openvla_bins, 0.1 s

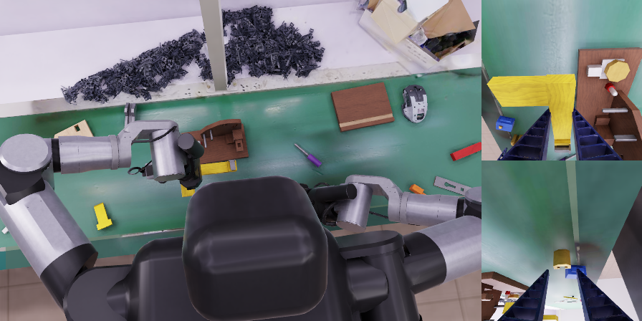R 107 141 1113, -50 16 85, -4 98 -20, 41. L -121 27 1085, 9 18 98, -15 -97 19, 30. Camera 1159, 0 -20 -98

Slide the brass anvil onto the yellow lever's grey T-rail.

127 129 131 128 128 127 98 128 128 128 128 128 128 0
